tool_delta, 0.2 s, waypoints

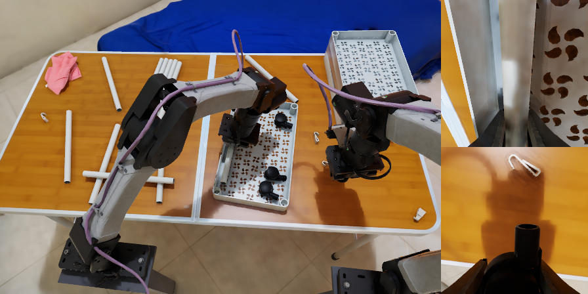R 251 636 282, 0 100 0, 100 0 10, 37. L -3 710 415, -25 97 4, 95 25 -20, 15. Camera 731, -4 87 50, 100 5 0

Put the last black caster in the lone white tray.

R500500500500500500493 L499501505500499501515
